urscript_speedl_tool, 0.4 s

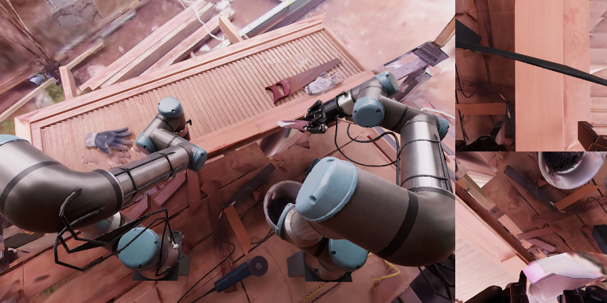R 271 803 551, -60 80 9, -15 0 -99, 35. L -193 949 514, 1 100 0, -41 0 91, 87. Camera 1491, -1 88 48, 100 2 0

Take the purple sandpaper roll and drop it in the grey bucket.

speedl(in_tool([0.000, 0.000, 0.000, 0.00, 0.00, 0.00]), a=5) # right
rq_move(255) # right
speedl(in_tool([-0.002, 0.000, 0.000, 0.00, 0.00, 0.00]), a=5) # left
rq_move(0) # left
